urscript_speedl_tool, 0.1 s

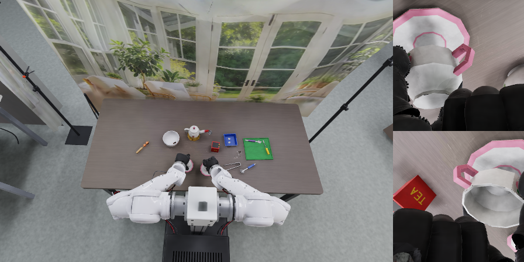R 122 1361 498, -17 99 0, 16 3 -99, 55, tips -5 -105 202, 2 -180 198, -3 -123 118, 10 -123 107, 24 -121 99. L -56 1356 517, 20 98 3, -15 0 99, 56, tips -37 105 201, -32 175 200, -28 122 116, -12 121 111, 6 120 103. Camera 1408, 2 87 49, 100 -2 0

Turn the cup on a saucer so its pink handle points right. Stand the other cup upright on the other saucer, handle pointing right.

speedl(in_tool([-0.002, 0.009, -0.005, 0.14, 0.00, 0.67]), a=5) # right
rq_move(220) # right
set_thumb([0.000, 0.000, 0.000]) # right
set_index([0.000, 0.000, 0.000]) # right
set_middle([0.000, 0.000, 0.000]) # right
set_ring([0.000, 0.000, 0.000]) # right
set_little([0.000, 0.000, 0.000]) # right
speedl(in_tool([0.000, 0.000, 0.000, 0.00, 0.00, 0.00]), a=5) # left
rq_move(218) # left
set_thumb([0.000, 0.000, 0.000]) # left
set_index([0.000, 0.000, 0.000]) # left
set_middle([0.000, 0.000, 0.000]) # left
set_ring([0.000, 0.000, 0.000]) # left
set_little([0.000, 0.000, 0.000]) # left
